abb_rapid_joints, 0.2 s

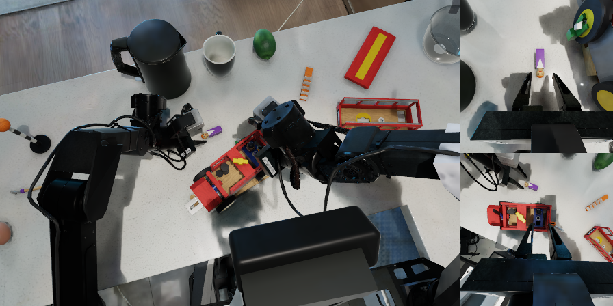R joints 47 104 -68 10 -20 9, 334 -57 211, 44 25 -86, 48 -88 -1, 24. L joints -18 138 -85 -3 -30 54, 444 81 31, 17 -68 -72, -97 -23 -1, 37. Camera 169 52 816, 26 -5 -96, -18 -98 0
T_ROB_R: MoveAbsJ [47.5,104.2,-68.2,10.3,-19.7,8.8], vmax, fine, tool0;
T_ROB_R: g_MoveTo 24.4;
T_ROB_L: MoveAbsJ [-17.7,137.5,-85.2,-3.4,-30.3,54.2], vmax, fine, tool0;
T_ROB_L: g_MoveTo 36.7;

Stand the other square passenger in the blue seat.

T_ROB_R: g_MoveTo 23.4;
T_ROB_L: MoveAbsJ [-18.5,139.4,-86.8,-4.5,-29.8,53.3], vmax, fine, tool0;
T_ROB_L: g_MoveTo 36.4;
